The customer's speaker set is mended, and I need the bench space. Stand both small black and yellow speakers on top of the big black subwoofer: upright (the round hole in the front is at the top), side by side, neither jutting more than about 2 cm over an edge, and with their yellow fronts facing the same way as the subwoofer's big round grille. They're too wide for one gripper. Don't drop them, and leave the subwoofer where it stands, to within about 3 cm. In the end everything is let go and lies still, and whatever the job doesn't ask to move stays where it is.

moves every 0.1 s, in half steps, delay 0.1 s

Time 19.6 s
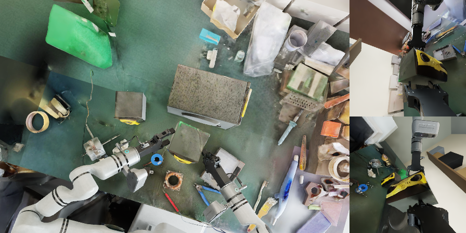C586 R530808240447532579522415549000e601824155 L503807251576550542476581447065e400777185

R453418512502486499500e484430551 L496428498496492495500
R457440514502486499500 L501448502498494497500
R462452513502488499500 L507458502499496496500
R466470502501490502500 L512476493
R470478491502490503500 L517484486
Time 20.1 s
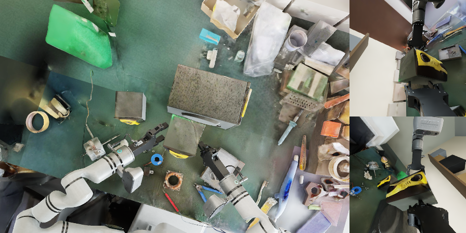C586 R528799246446534577517415550000e599812163 L500799254573550547481581444065e401773183

R470486485501490504500 L518490483
R472486487502492506500 L519490482
R470486488502492506500 L520490484499504496500
R470484488504492505500 L519490485499504496500
R472484487504492505500 L519488485502506496500
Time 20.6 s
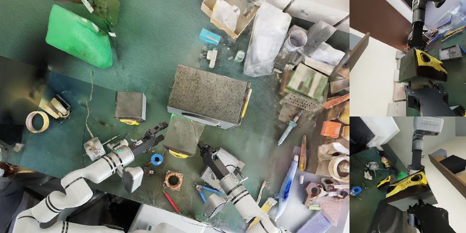C586 R527799245446534576517415550000e599812163 L500799254572550547481580444065e401773183

R473484488504492505500 L520486484502506496500
R471484490504492505500 L520488484501506494500
R471484490504492505500 L520488484501506494500
R470480498504490505500 L518482491501502494500
R471474508502488503500 L517476499
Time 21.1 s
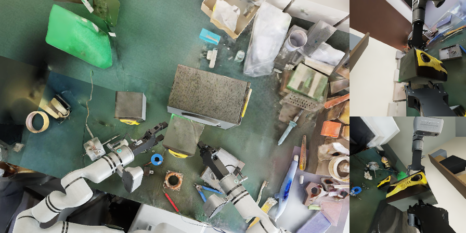C586 R527799246445534576516415550000e599811163 L499799254572550548481580444065e401772183

R471474515501490504500 L518478506502500496500
R471476515501490504500 L520480509
R471478518504490505500 L522482511502500496500
R472480512504492505500 L522484505
R472484512502494503500 L523488507
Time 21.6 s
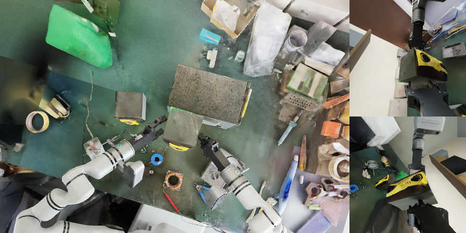C586 R528798253444535575514415551000e597809166 L499797260570550551484581444065e403769185

R471486515502494503500 L524490511501504494500
R474484518502496503500 L528488513501502494500
R475486520 L530488512501504494500
R475486520504496502500 L530488512501504494500
R473486511502496503500 L527486502501504494500
